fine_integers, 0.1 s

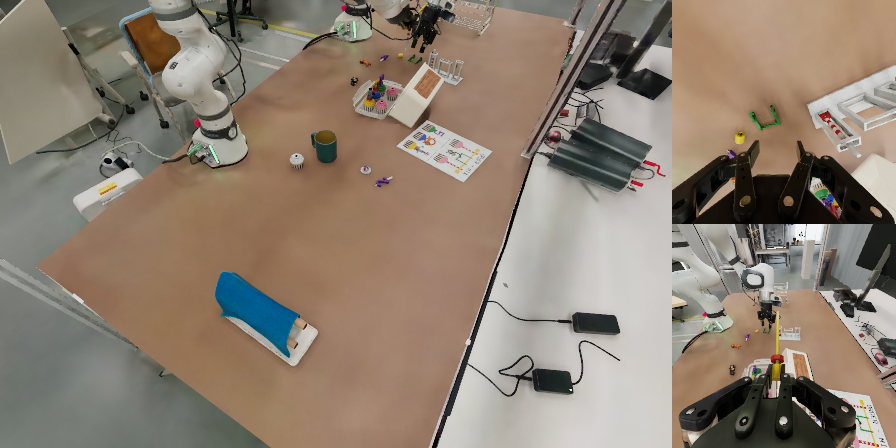R 474 -64 366, 4 77 -64, 100 -6 0, 17. L 377 389 73, -12 -34 -93, 83 -55 9, 62. Camera 861 -1148 858, -32 50 -81, 86 50 -3
47386,-6378,36615,-17553,-16548,-8212,1660,37741,38932,7278,25351,13433,-3938,6219

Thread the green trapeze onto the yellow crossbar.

47369,-6358,36616,-17576,-16526,-8215,15,37085,39749,7031,25022,15132,-3295,6155
